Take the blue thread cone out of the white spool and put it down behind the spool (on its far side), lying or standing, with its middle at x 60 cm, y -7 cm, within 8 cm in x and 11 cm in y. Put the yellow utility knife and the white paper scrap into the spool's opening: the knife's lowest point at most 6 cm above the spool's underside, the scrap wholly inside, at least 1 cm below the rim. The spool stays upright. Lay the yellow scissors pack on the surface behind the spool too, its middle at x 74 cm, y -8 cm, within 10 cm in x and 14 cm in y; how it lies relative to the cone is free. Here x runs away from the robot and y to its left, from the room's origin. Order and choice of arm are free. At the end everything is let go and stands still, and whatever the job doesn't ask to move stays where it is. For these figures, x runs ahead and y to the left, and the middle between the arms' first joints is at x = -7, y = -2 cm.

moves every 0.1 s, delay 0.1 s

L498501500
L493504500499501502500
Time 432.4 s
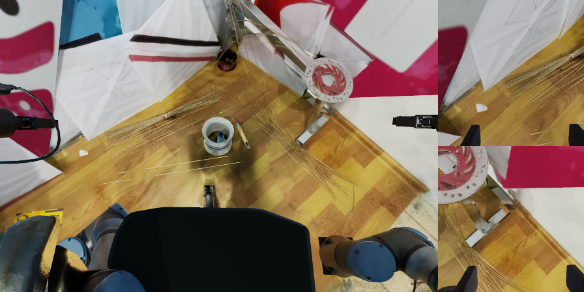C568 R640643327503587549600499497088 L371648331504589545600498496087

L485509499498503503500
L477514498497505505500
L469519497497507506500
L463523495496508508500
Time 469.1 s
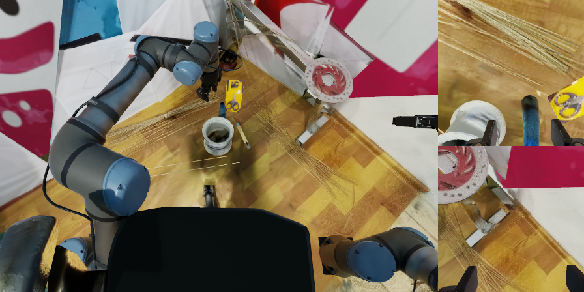C568 R640643327503587549600499497088 L489701391499600500553500585058

L376496494501452500500
L372500482500448500500
L374504469500447500500
L382509457500448500500
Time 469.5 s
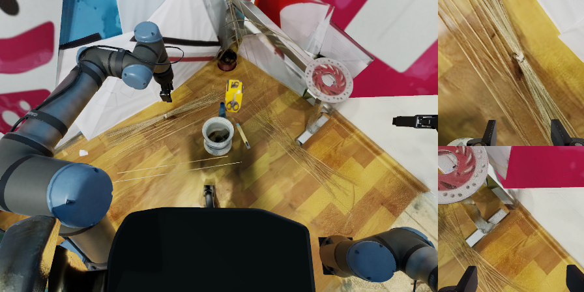C568 R640643327503587549600499497088 L446699388499600500495500600058

L394513448500450500500
L409516444500453500500
L425517445500457500500
L442517451500464500500
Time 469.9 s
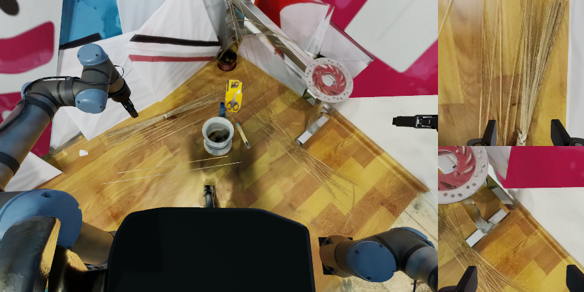C568 R640643327503587549600499497088 L408704370499600500438499579058

L459514461500473500500
L476510475500484500500
L490505488500493500500
L497502497
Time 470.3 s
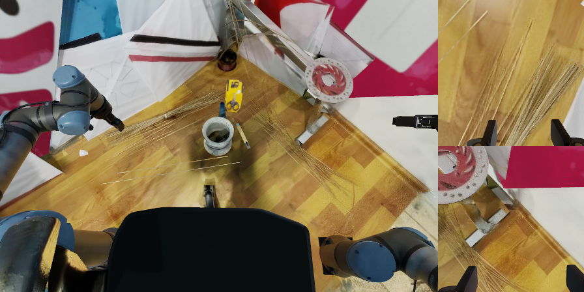C568 R640643327503587549600499497088 L395708358499600500417499556058

hold
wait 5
L487510501500494500500
L453532501500478500500
L411559495500457500500
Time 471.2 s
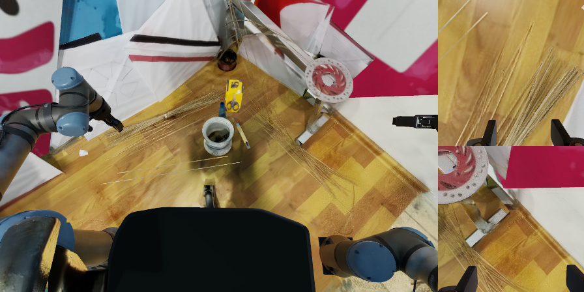C568 R640643327503587549600499497088 L391710358499600500414499551058

L382577481500442499500
L379580464500437499500
L399569455501444499500
L435546463500461500500
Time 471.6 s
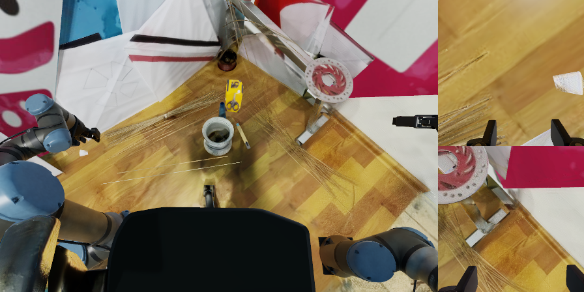C568 R640643327503587549600499497088 L352736350500600500401500485058

L471522481500482500500
L493506496500496500500
hold
hold
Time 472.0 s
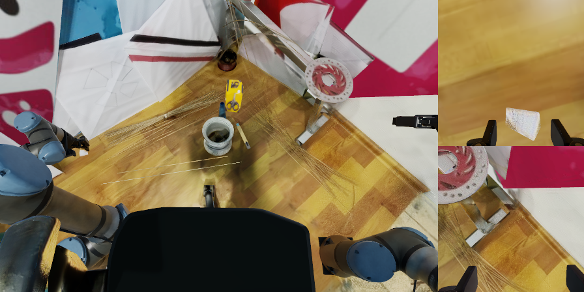C568 R640643327503587549600499497088 L340744343500600500408500462058

hold
hold
L500501500500500500493
L500502500500500500493
L500503500500500500494
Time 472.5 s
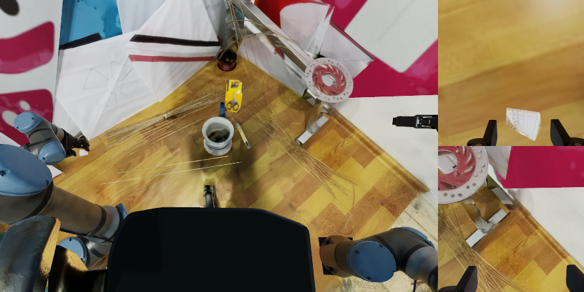C568 R640643327503587549600499497088 L340744343500600500408500462054

L500503500
L500503500
L499503500
L499503500
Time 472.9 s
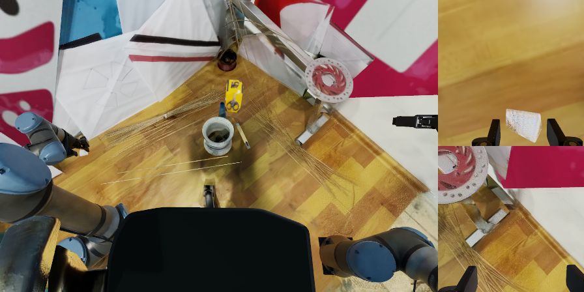C568 R640643327503587549600499497088 L340745343500600500408500462051

L499502500
L500502500
L500503500
L500502500
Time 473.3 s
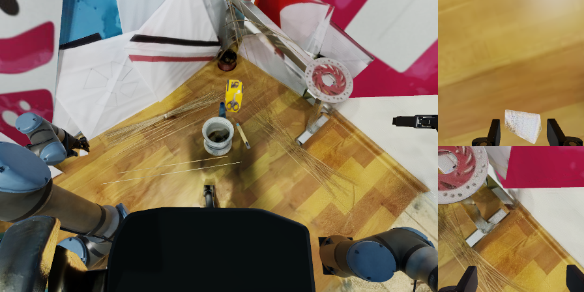C568 R640643327503587549600499497088 L340746343500600500408500462051

hold
hold
hold
L500500500500501500474
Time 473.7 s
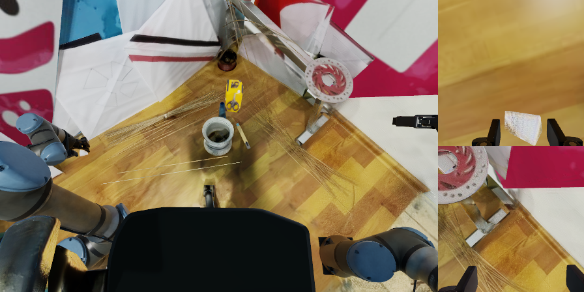C568 R640643327503587549600499497088 L340747343500600500408500462051

L500500500500501500474
L500500500500501500477
L500499500500500500492
L501498499
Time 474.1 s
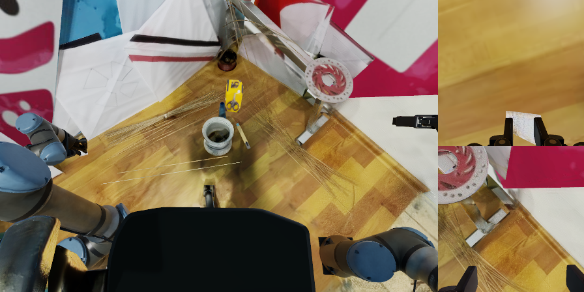C568 R640643327503587549600499497088 L340746343500600500407500463025

hold
L501498499
hold
hold
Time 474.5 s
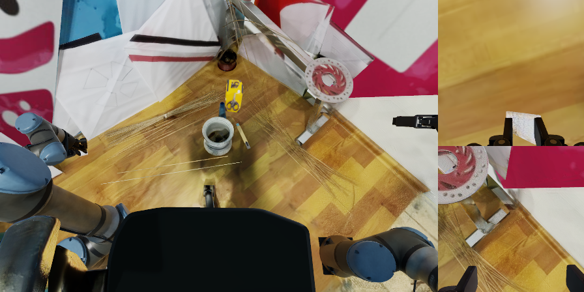C568 R640643327503587549600499497088 L340746343500600500407500463025

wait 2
L500494501
L500488501
L500483501
L500482500
L500487500
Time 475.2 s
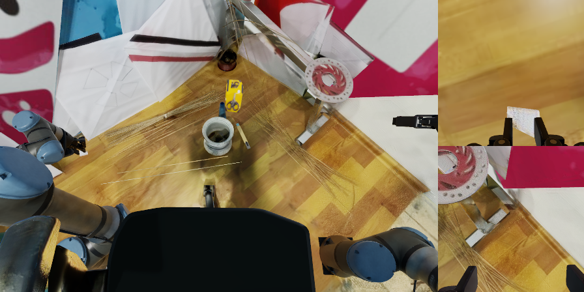C568 R640643327503587549600499497088 L340742343500600500407500463025

L499493500
hold
hold
hold
L499501501500500500526
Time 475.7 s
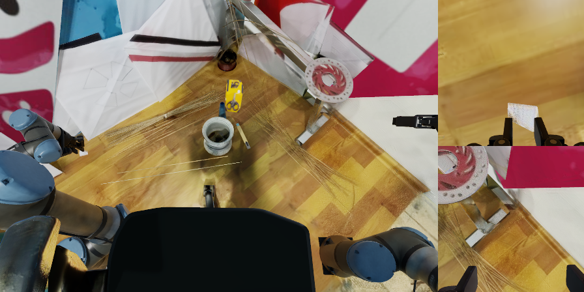C568 R640643327503587549600499497088 L340739343500600500407500463025

L499502500500500500526
L500503500500500500523
L500503500500500500509
L501504500
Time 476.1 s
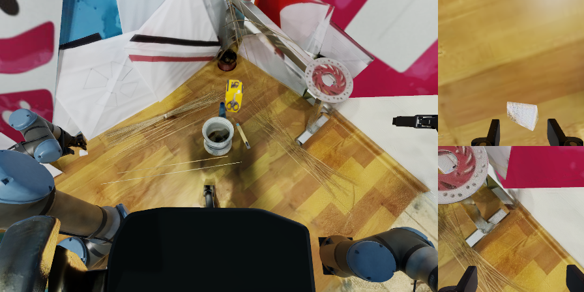C568 R640643327503587549600499497088 L340740343500600500407500463051

L501505499
L501505499
L501505499
L500503500
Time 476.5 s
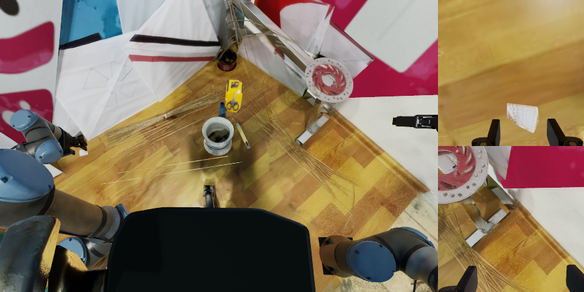C568 R640643327503587549600499497088 L340741343500600500407500463051

L500502500
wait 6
L500505500
L499513500500499500500
L499517500
L500512500
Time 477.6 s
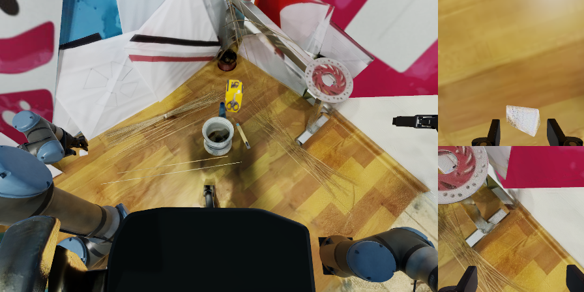C568 R640643327503587549600499497088 L340744344500600500407500462051

L500504500
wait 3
L500501500
L500502500
L500503500
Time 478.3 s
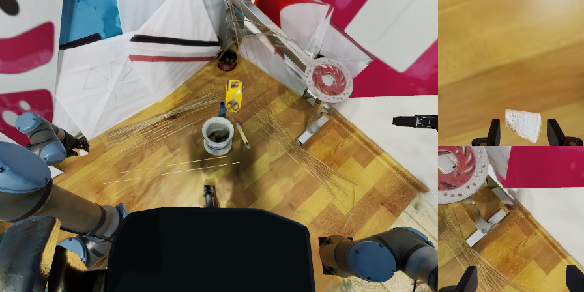C568 R640643327503587549600499497088 L340746344500600500408500462051

L500503499
L500502499
hold
hold
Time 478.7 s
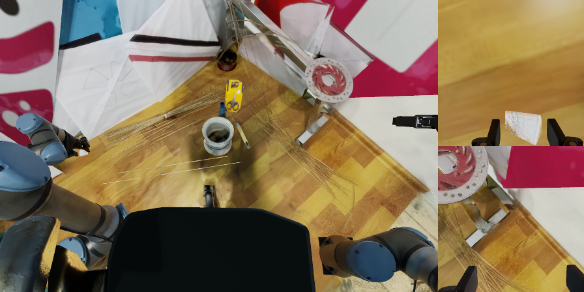C568 R640643327503587549600499497088 L340747344500600500408500462051

hold
L500501500500500500489
L500501500500500500489
L500500500500500500490
hold
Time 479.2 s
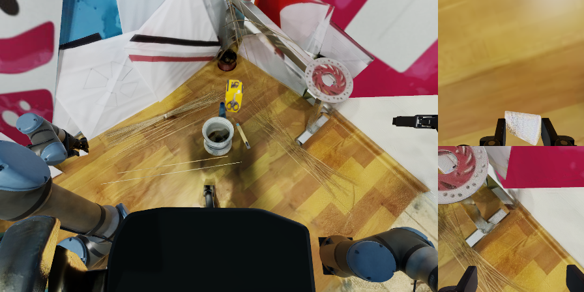C568 R640643327503587549600499497088 L340747344500600500408500462039

hold
hold
hold
hold
hold
hold
hold
hold
hold
hold
hold
L500501500
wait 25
L500500500500500500485
L500500500500500500486
L500500500500500500487
